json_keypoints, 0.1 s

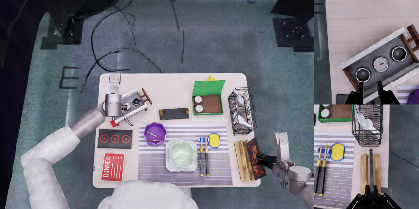R 250 -467 161, 46 14 -88, 6 -99 -12, 6. L 489 150 113, 30 1 -95, 0 -100 -1, 27. Camera 74 -17 1281, 35 -1 -94, -1 -100 1
{"right": {"points": [194.6, -483.6, 266.1, 249.0, -454.4, 162.4, 250.5, -480.1, 159.1]}, "left": {"points": [452.9, 149.2, 227.2, 489.2, 126.8, 112.6, 489.2, 174.1, 113.1]}}

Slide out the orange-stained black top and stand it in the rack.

{"right": {"points": [193.2, -483.9, 264.5, 247.5, -457.6, 160.3, 248.7, -477.4, 157.8]}, "left": {"points": [453.2, 149.0, 227.4, 489.7, 126.2, 112.8, 489.6, 174.6, 113.3]}}
